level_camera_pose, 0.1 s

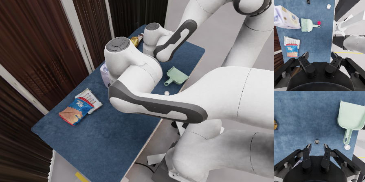R 77 848 734, -1 100 0, 82 0 -58, 48. L -52 637 365, 0 100 2, 83 1 -55, 85. Camera 936, 0 83 55, 100 0 0
R519712434499600500582500442048 L487659341500600502583501445085

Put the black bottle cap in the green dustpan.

R518714433499600500581500442048
